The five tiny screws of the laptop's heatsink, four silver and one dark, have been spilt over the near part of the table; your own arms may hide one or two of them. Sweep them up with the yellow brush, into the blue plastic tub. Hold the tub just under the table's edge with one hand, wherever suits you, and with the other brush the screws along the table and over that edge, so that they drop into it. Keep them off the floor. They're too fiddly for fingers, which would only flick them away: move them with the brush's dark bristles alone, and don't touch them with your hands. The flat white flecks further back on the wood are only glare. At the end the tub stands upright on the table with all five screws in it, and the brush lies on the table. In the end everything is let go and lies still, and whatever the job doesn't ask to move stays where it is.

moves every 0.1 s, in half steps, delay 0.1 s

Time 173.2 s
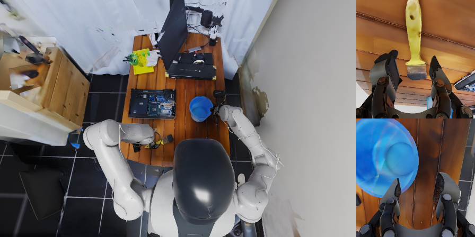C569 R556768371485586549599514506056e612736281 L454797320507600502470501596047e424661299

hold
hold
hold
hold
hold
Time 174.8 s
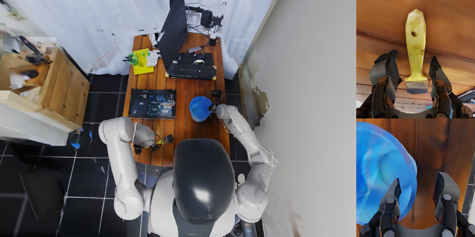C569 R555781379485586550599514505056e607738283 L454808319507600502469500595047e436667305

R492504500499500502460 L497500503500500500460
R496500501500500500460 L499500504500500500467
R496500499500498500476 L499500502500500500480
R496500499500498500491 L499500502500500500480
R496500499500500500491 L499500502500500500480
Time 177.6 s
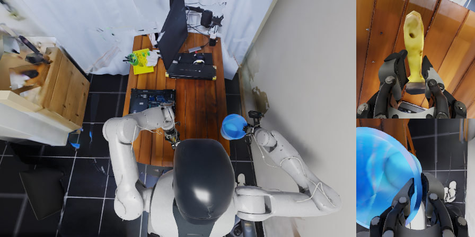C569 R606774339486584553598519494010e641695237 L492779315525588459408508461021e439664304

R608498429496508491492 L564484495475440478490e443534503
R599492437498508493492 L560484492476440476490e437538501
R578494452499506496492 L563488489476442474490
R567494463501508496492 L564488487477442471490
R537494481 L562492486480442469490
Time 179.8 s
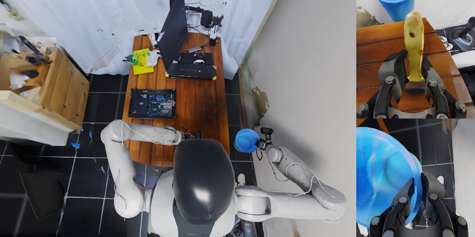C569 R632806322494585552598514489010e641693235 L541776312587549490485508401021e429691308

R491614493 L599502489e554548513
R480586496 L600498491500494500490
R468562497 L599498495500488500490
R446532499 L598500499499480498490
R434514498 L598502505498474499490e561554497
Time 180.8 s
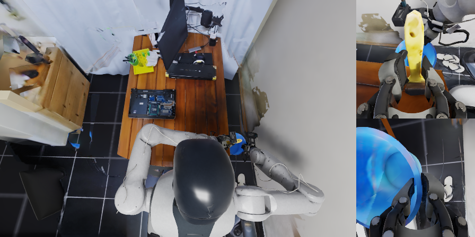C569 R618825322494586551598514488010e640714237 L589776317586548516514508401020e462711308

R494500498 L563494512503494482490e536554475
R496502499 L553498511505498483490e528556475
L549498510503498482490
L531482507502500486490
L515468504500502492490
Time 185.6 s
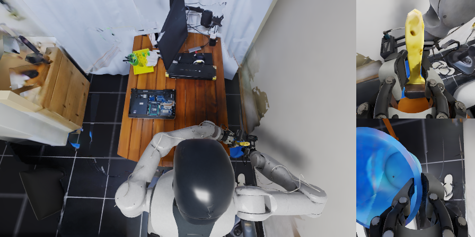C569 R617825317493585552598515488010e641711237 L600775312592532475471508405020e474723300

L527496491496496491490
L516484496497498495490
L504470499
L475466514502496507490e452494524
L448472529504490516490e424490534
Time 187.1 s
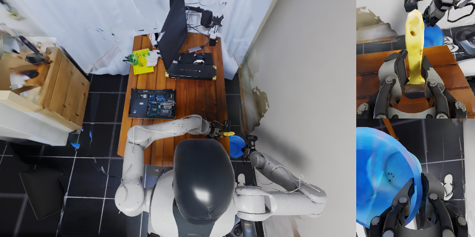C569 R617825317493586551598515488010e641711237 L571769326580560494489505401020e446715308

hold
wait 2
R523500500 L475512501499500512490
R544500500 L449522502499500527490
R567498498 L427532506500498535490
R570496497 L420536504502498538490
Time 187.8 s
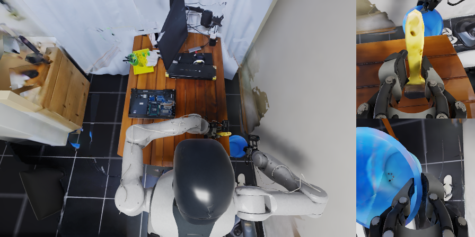C569 R622825317492585552598516489010e641709237 L564772327572569494489503401020e444713309

R553474503 L412542504501498540490
R535454508 L410542503501498542490e485492500
R515420519 L407546505501498542490e488500499
R507398521 L410546503497498539490
R502378521 L402552501497498539490
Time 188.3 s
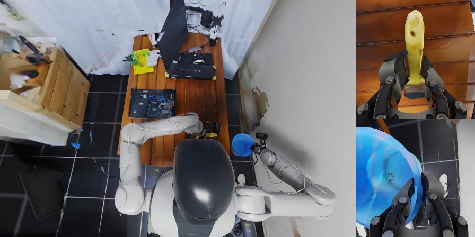C569 R630814319493586551598516488010e641699236 L540783328541591495490499400020e440708310

R501370519 L396554508501498540490
R501366519 L392554507501498540490
R501366519 L393554503499498539490e493512496
R482388528e479432488 L412554504499498531490e493520496
R461410535502496499492e487460496 L431558501498498520490
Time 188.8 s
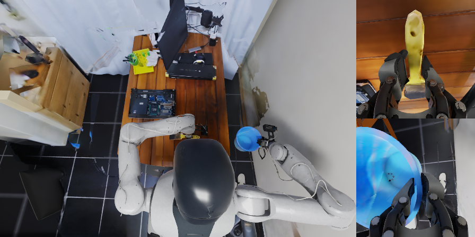C569 R628783323493586551598515488010e639678232 L514796329508600496493496400020e438708309

R424454541500492500492 L456550500499500512490
R398484550501494498492 L475544501498500506490
R374498556501492502492 L492532500
R368502556500490506492 L497522497
R369504558502492507492 L501512496
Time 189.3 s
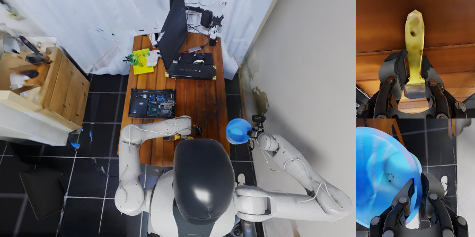C569 R606774336494587550599510494010e639692238 L506806330500600495494495400020e438712308

R365504557503496511492 L501506498
R376510554502498513492e450668567 L501504498
R394508551506494510492
R453522526
R479532509 Le505490504
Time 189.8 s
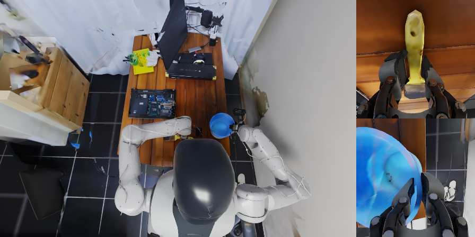C569 R583778345489586550599514497010e634728248 L506807330500600495494495400020e438712308

R497528503 Le505490504
R499522498
R497516497
R497512495
R498510493
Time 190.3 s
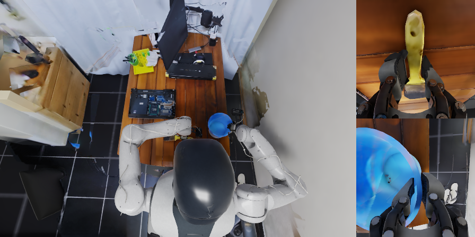C569 R583780347489585552599514497010e633731249 L506807329500600495493495400020e438711309

R498510493
R497510495
R497510495
R497508495
R497504495
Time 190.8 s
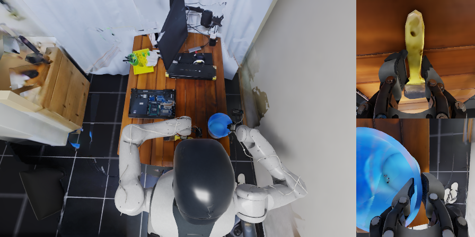C569 R583781346489585551599514497010e633731249 L506807329500600495493495400020e439711309

R499504498
hold
R498500499500500500540 L500500500500500500531
R500500500500500500540 L500500500500500500531
R501496502502500501532 L500500500500500500525
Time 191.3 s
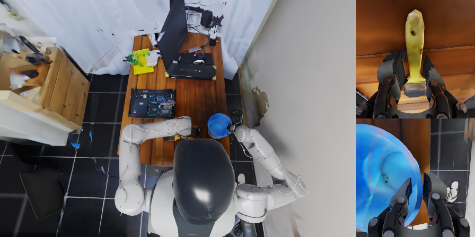C569 R582783345489586550599515497028e633731249 L506807329500600495493495400034e439711309

R503494505502500501513 L500500500500500500506
R503496503
R503496503
R501496502
hold
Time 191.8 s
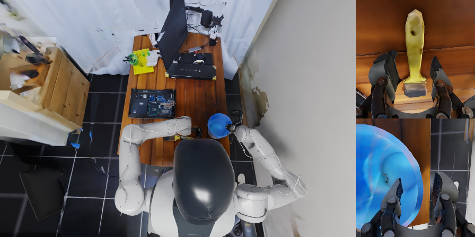C569 R582782346488586550599515497050e633731248 L506807329500600495493495400049e438710309

R504474487 L500474500
R508452473 L500446500
R510430474 L501424502
R508422477 L499418504
R505428489 L499430504
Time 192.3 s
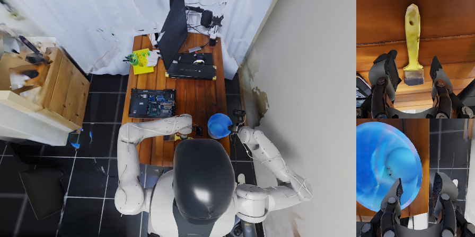C569 R583772341488586550599515497050e636725246 L506797329500600494494494400049e437706310

R502440499 L501444504
R500468500 L500470500
R499486502 L499490502e499480502
Le501486502
hold
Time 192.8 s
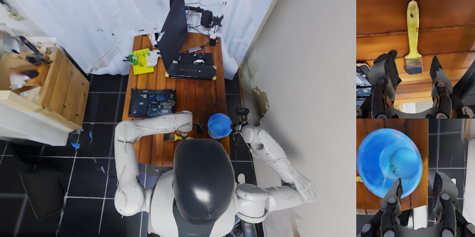C569 R584762340489586550599515497050e637721246 L506787330500600495494495400049e435700310

hold
hold
hold
hold
hold
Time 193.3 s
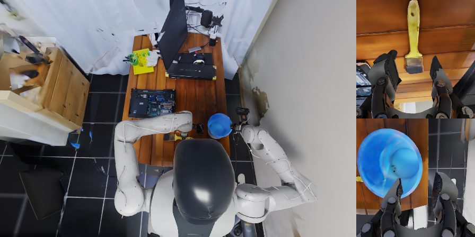C569 R584762340489586550599515497050e637721246 L506787330500600495494495400049e435699310

hold
hold
hold
hold
hold
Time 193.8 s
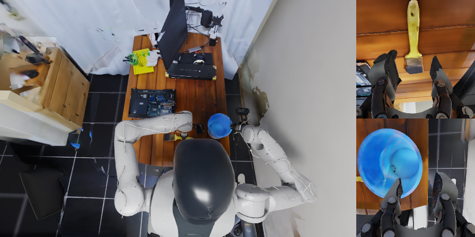C569 R584762340489586550599515497050e637721246 L506787330500600495494495400049e435699310

hold
hold
hold
hold
hold
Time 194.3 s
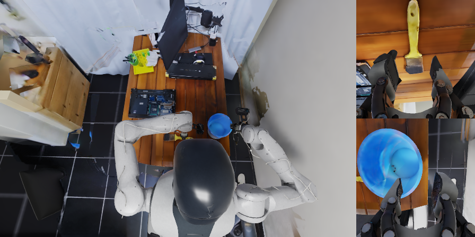C569 R584762340489586550599515497050e637721246 L506787330500600495494495400049e435699310

done
